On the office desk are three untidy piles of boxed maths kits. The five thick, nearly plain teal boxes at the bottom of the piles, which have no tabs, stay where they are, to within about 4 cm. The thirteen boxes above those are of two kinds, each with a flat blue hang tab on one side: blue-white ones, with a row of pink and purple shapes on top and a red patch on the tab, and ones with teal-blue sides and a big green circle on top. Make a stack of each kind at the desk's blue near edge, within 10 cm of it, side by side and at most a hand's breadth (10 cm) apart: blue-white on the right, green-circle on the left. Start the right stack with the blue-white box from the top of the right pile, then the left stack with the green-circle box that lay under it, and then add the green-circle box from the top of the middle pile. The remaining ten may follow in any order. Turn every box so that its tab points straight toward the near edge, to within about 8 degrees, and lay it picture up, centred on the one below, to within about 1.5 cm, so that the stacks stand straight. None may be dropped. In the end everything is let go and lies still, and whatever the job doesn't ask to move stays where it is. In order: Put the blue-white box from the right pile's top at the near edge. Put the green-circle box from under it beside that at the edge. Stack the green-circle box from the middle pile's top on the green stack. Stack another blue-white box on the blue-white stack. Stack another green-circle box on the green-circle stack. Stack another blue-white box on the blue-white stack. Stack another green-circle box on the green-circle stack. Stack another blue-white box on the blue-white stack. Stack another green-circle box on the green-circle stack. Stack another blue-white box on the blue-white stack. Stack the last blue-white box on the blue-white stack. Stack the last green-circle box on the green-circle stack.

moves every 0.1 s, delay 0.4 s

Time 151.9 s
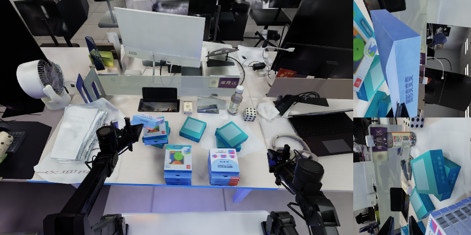C551 R587658335489539592503592461014 L458660373547527584513404524002

L521497491
L518499492499496499499
L524500489499495500499
L533497485499497499499
L518498491499497500499
L517500492499495500499
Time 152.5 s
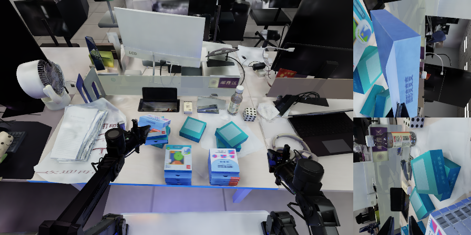C551 R587658336489539592503592461014 L466658370548526584513403523002

L524500489499495500499
L532498485499496499499
L519498491499496500499
L517497493500494500499
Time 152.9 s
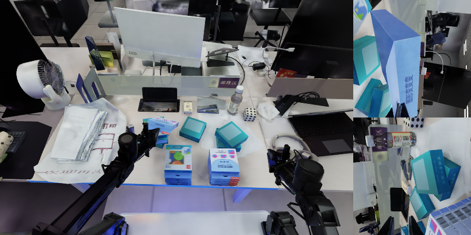C551 R587658336489539592503592461014 L476658366545527585512404524002

L524497491500494500499
L532496487499495499499
L518495493500495499499
L517495493500494499499
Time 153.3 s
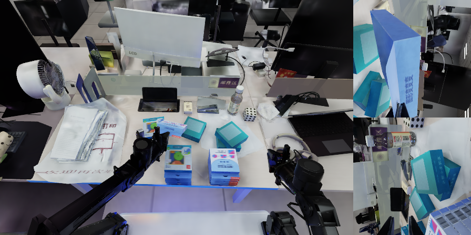C551 R587658336489539592503592461014 L487658361541528587511404525002

L524496491500493500499
L532496487499494500499
L518498492499495500499
L517498492499494500499
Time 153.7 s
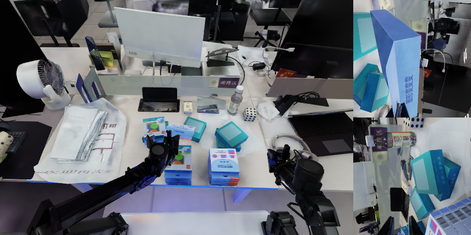C551 R587658336489539592503592461014 L497657356539528588510404526002

L523498490500493501499
L531498486499494501499
L517499492499495501499
L516499492500495500499
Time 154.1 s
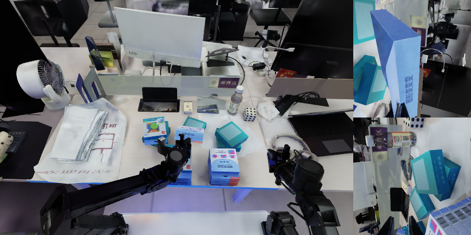C551 R587658336489539592503592461014 L508656352534528590508404527002

L523498489500495501499
L531498485499496501499
L517499491499496501499
L516500492500495501499
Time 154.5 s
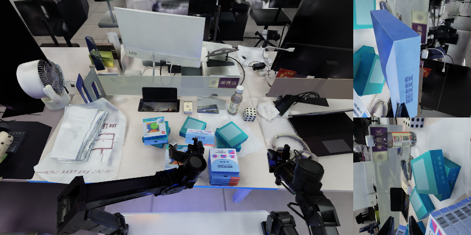C551 R587658336489539592503592461014 L519656348529529591506404528002

L522499489500495501499
L530500484500496501499
L517500491500497502499
L514505490499496502499
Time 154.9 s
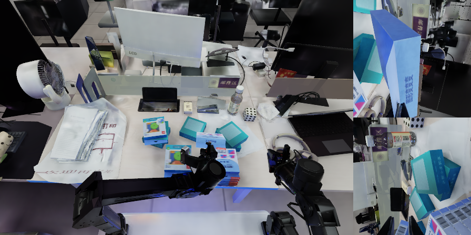C551 R587658336489539592503592461014 L529655344527529592505404529002

L518507486499495502499
L524512480498496503499
L512522481496497503499
L499529484495497502499
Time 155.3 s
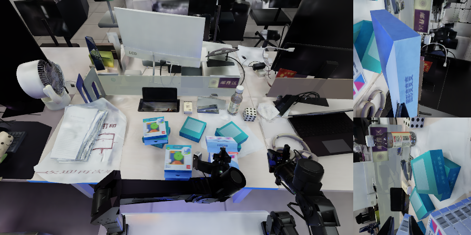C551 R587658336489539592503592461014 L539655339526530592504405530002

L494530487495497502499
L494520492497498502499
L495517494498499502499
L496517495497499502499
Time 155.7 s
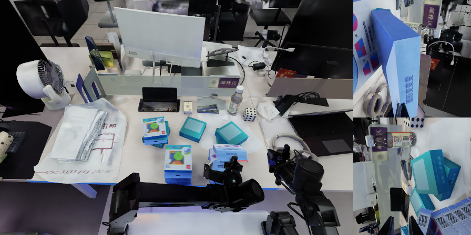C551 R587658336489539592503592461014 L548662332523534591504406535002

L497519494497500503499
L497517495497500503499
L496512496498500502499
L496510497
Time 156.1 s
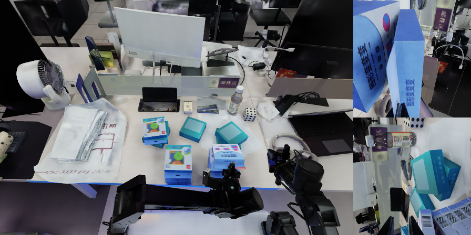C551 R587658336489539592503592461014 L547669329521538590503408538002

L497509498
L498509499
L497510499
L497509499
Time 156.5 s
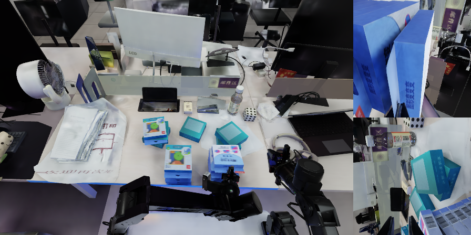C551 R587658336489539592503592461014 L547675327521542588503409542002

L498507499
L497504500
L497502500
L497501500
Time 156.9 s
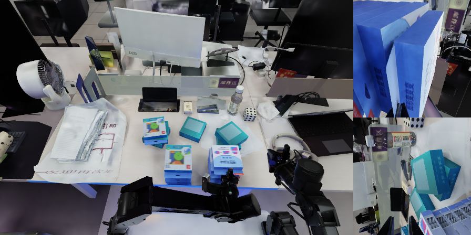C551 R587658336489539592503592461014 L547678326522542588503409542002

L497501500
L497501500
L497501500
L497501500
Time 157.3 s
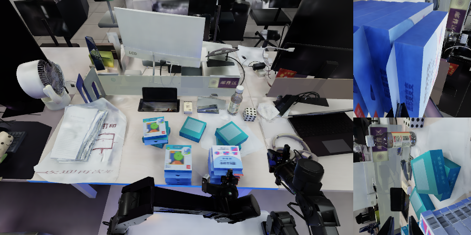C551 R587658336489539592503592461014 L547679326522542588503409542002

L498500500
hold
hold
hold
hold
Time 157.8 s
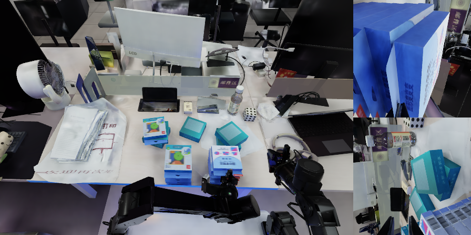C551 R587658336489539592503592461014 L547679326521542588504410542002

L500499500500499500514
L500499500500499500508
L500499499500500500505
L500500497
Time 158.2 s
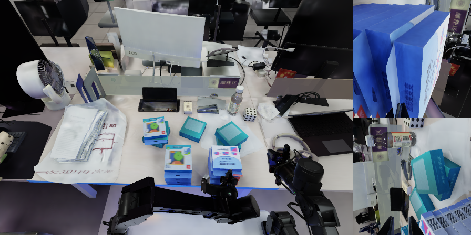C551 R587658336489539592503592461014 L547680326521542588505410542002

L498496487499500501506
L495491477499500501506
L483479483
L473469495501499499500
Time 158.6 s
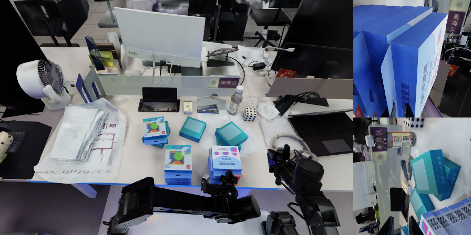C551 R587658336489539592503592461014 L546679326520542589504409542009

L465474507502497499500
L463489510502497500500
L462498511
L464496511501498500500
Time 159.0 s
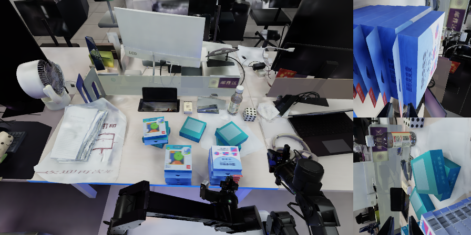C551 R587658336489539592503592461014 L543674319521543588506410543015

L465496511
L465498512502499501500
L480499507
L480499507501499500500
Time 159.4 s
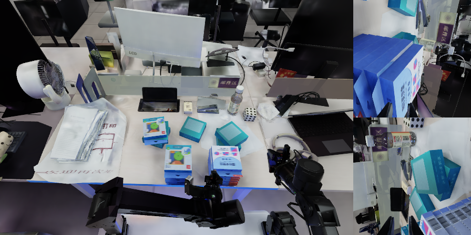C551 R587658336489539592503592461014 L529669322518541590504409541015

L472500509501498500500
L465500512
L480500508
L481501507501500500500
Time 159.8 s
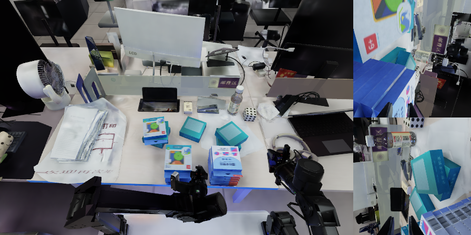C551 R587658336489539592503592461014 L517668326516539591504408539015

L475504509501500500500
L467503512501499500500
L482502507
L483503507501500500500
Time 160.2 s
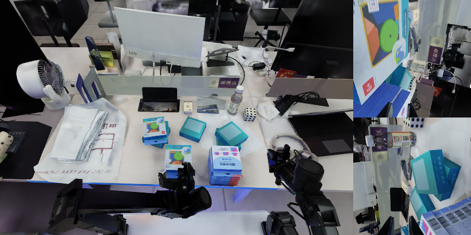C551 R587658336489539592503592461014 L505668329513537592502407537015

L476505510501500500500
L469504513502499501500
L484502508
L485505510501501500500
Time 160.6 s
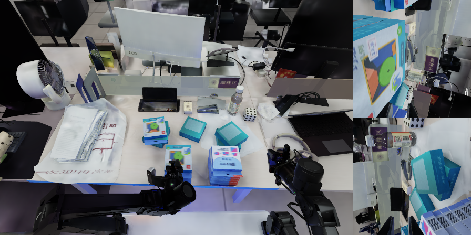C551 R587658336489539592503592461014 L494669333510535593501406535015

L479509514501500499500
L473510518502499500500
L480514521
L485517524502501500500
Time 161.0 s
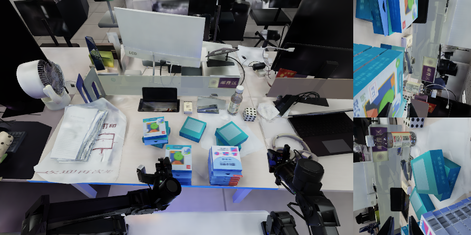C551 R587658336489539592503592461014 L483670337507532594501405532015

L489518525503502499500
L494518525503502499500
L500516523503503498500
L502513520503503498500
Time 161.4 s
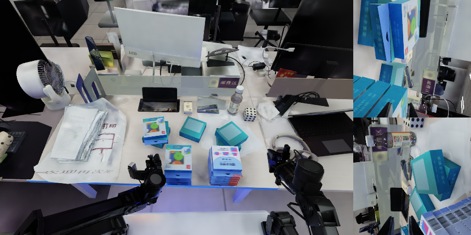C551 R587658336489539592503592461014 L472676344502531595500405531015

L502509517503502498500
L503506514503502498500
L504505511503502498500
L504504509502503498500
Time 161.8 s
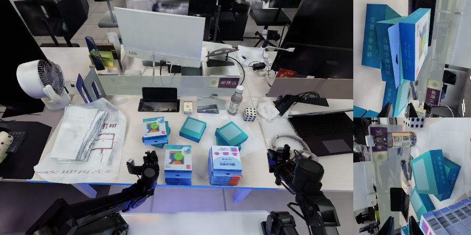C551 R587658336489539592503592461014 L467684351500530595501405530015

L503503507502503498500
L503503506
L503503506
L503503506
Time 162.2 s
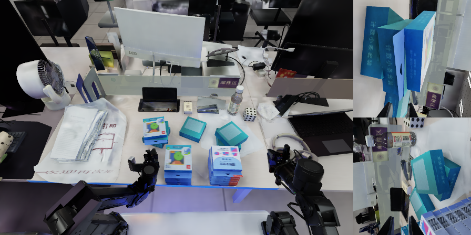C551 R587658336489539592503592461014 L467689357499529596501404529015

L504502506501502499500
L504500504
L504498503
L504498502
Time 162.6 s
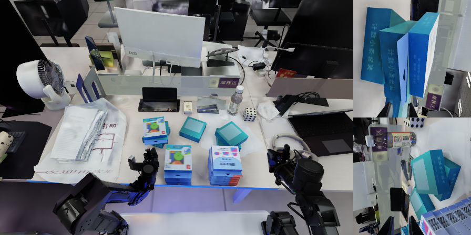C551 R587658336489539592503592461014 L466691359500528596500404528015

L505498501
L505498501
L504498501
L503498501
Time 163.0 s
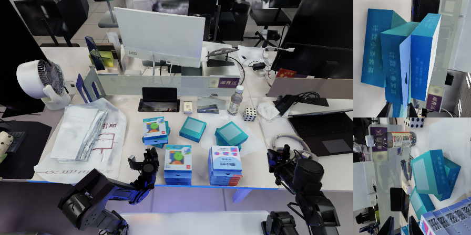C551 R587658336489539592503592461014 L466692360500528596500404528015

L502499501
hold
hold
hold
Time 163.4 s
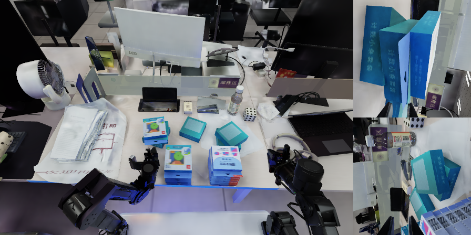C551 R587658336489539592503592461014 L466692360501527596500404527015

L500503507
L499507514500499501500
L500507517
L500506518
L500501519
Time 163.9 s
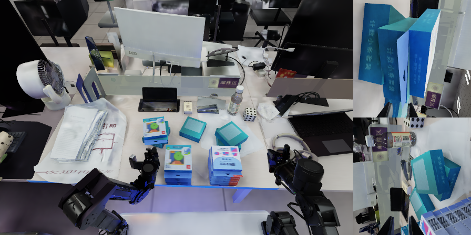C551 R587658336489539592503592461014 L467692361502527596500404527015

L500498519
L500496516
L500499512
L500500507499500501485
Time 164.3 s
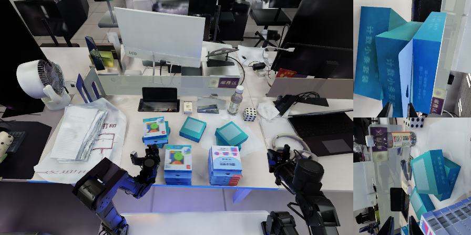C551 R587658336489539592503592461014 L466695368500527596500404527015

L500501502499499501485
hold
hold
L499490495
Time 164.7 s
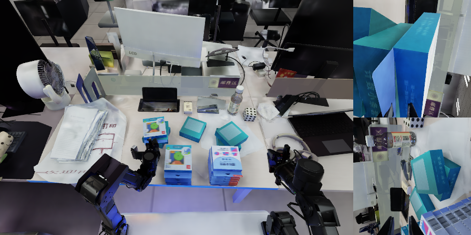C551 R587658336489539592503592461014 L466693374501526597500403526010

L499480490500499499500
L499463492
L499454496
L500448494499503500499
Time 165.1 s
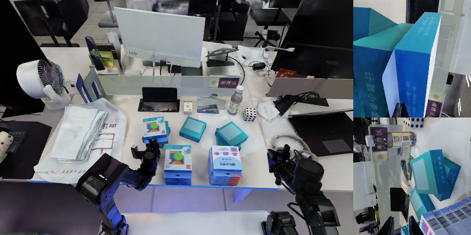C551 R587658336489539592503592461014 L466693374500527596500404527002

L500449489498507501499
L501472491498507501499
L501491496498504501499
L502503499
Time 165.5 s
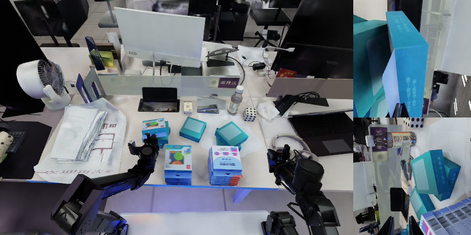C551 R587658336489539592503592461014 L466679372500525597499403525002

L501498500
L501494501
L501494501
L501494501
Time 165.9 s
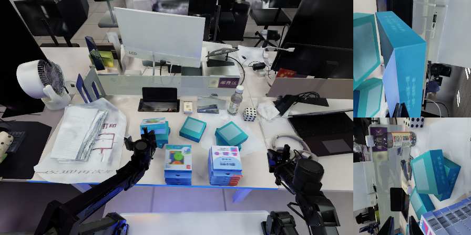C551 R587658336489539592503592461014 L467667369507528596502404528002

L501495501
L501497501
L500498500
hold
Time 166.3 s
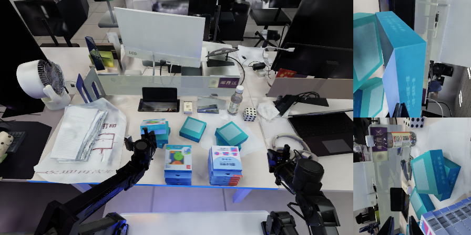C551 R587658336489539592503592461014 L467668369507529596502404528002

hold
hold
hold
L509495490
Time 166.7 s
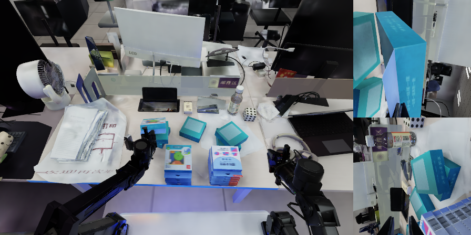C551 R587658336489539592503592461014 L467667369507527596501404527002

L518490480500502500499
L521488474499502500499
L519490473498501500499
L517492473497501500499
L517492473497501500499
L517491473497501501499
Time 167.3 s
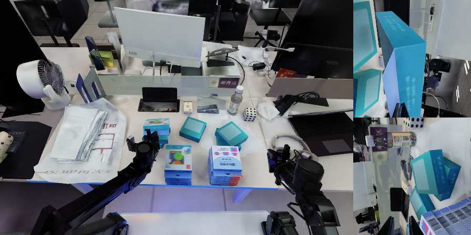C551 R587658336489539592503592461014 L472663365510526596502403526002

L517491474497502501499
L517492473
L517493472498500501499
L516494473498500501499
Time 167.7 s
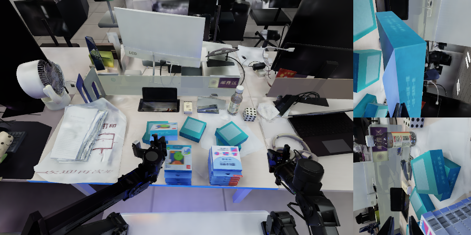C551 R587658336489539592503592461014 L482658354516527595503404527002

L513505473497499502499
L511515471497499502499
L507519475497498502499
L499526481497497502499
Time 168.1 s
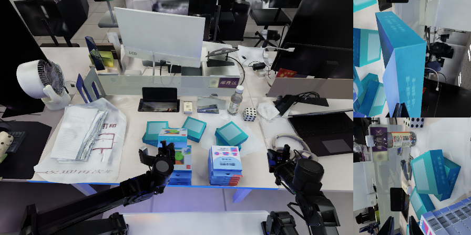C551 R587658336489539592503592461014 L490653345520528594503404528002

L494533486497496503499
L492534488498496503499
L493522494499497503499
L494517496499497502499
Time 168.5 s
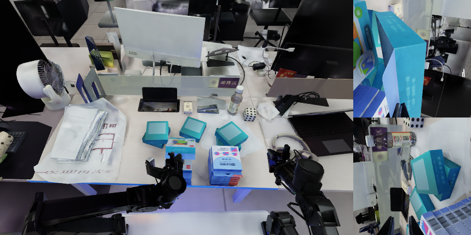C551 R587658336489539592503592461014 L498656333524531592504405532002

L495518496499498502499
L494521496499498503499
L494517497499498502499
L494513498499498502499
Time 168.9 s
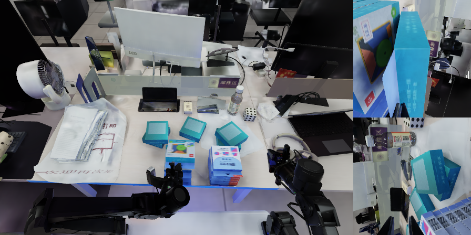C551 R587658336489539592503592461014 L497666329523534591504406534002

L495511499500498502499
L495512499500498503499
L495512499501498503499
L495512500501498503499
